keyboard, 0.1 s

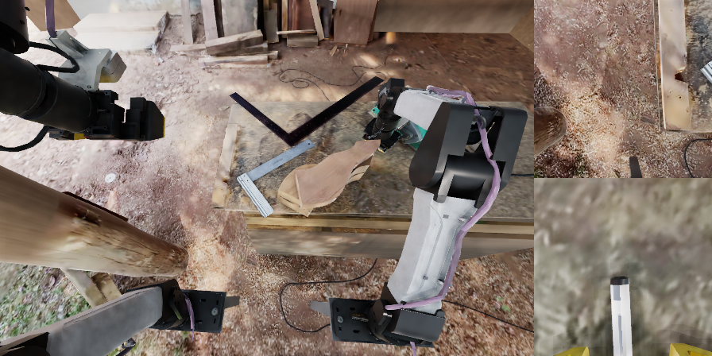R 378 531 458, 29 93 22, 63 -2 -77, 32. L -249 236 246, 4 87 48, 100 -2 -4, 94. Camera 545, -2 85 52, 100 3 0

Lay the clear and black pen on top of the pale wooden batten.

R> f2 x1
